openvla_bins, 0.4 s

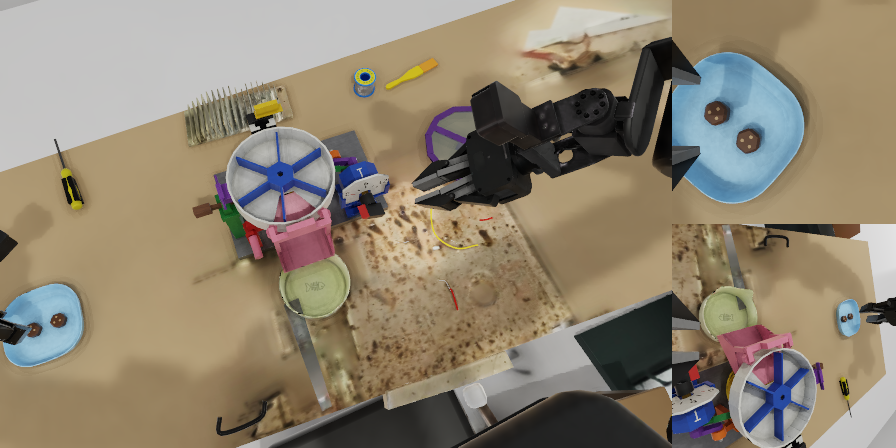R 121 -42 597, -72 29 63, -8 -94 34, 17. L -529 164 735, 0 36 93, 88 44 -17, 47. Camera 822, 0 -36 -93

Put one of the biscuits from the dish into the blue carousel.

128 128 128 128 128 128 43 127 134 151 128 128 128 112
